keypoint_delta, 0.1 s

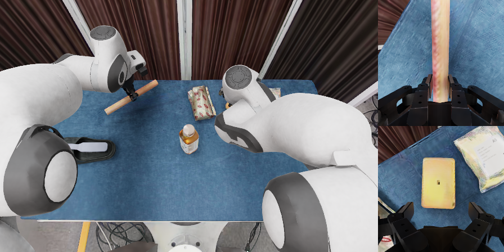R 186 798 440, 19 94 29, 84 0 -55, 85. L -238 790 473, -1 100 0, 60 0 -80, 23. Camera 883, -1 92 39, 100 1 0

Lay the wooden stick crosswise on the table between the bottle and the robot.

R500500500500500500500500500 L488453440488500517517501483
